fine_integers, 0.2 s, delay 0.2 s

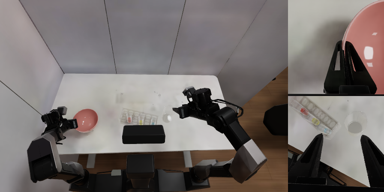R 250 -190 289, 56 40 -73, 40 -90 -19, 53. L 283 387 80, 68 -11 -73, 3 -99 17, 6. Camera -111 6 965, 53 -3 -84, -2 -100 3
24990,-19002,28943,-26161,-4554,-9523,5285,28323,38660,8006,27886,1308,10800,562

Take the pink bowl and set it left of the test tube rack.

24987,-18995,28943,-26162,-4552,-9523,5388,28302,38654,6569,27892,1337,10737,0
